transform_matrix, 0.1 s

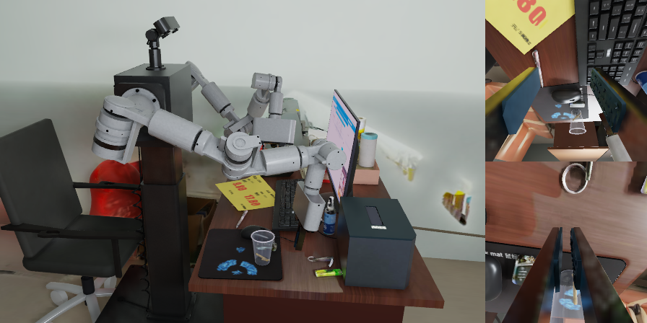R 499 -277 50, -16 -4 -99, 23 -97 0, 7. L 394 77 173, -5 -36 -93, 99 -14 0, 48. Camera 446 -1434 743, -10 93 -34, 99 10 0
right matrix: 0.958 0.234 -0.162 0.499 0.231 -0.972 -0.038 -0.277 -0.167 -0.001 -0.986 0.050; gripper: 0.007
left matrix: 0.132 0.990 -0.055 0.394 0.922 -0.143 -0.360 0.077 -0.365 -0.003 -0.931 0.173; gripper: 0.048

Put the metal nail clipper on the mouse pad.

right matrix: 0.976 0.218 -0.007 0.519 0.218 -0.976 -0.003 -0.280 -0.007 0.002 -1.000 0.055; gripper: 0.022
left gripper: 0.049
